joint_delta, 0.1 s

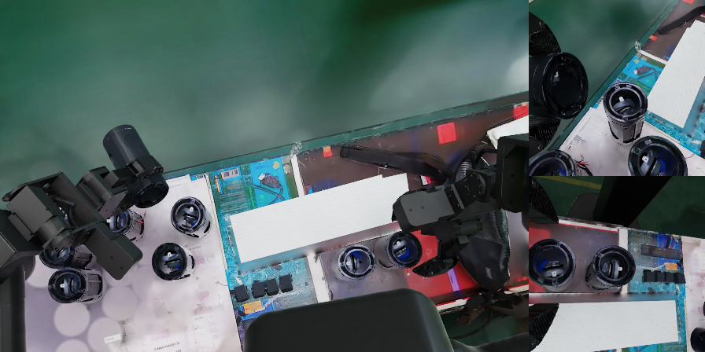R joints -66 -86 108 -140 -23 36 38, 157 -218 173, -20 38 -90, 98 4 -20, 88. L joints -2 38 -4 -103 -46 -51 -66, 379 192 196, 24 -48 -85, -41 74 -53, 62. Camera 156 39 1206, 17 -5 -98, -26 -97 0

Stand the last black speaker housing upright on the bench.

R479520482506484539542499 L594513582444578546482467
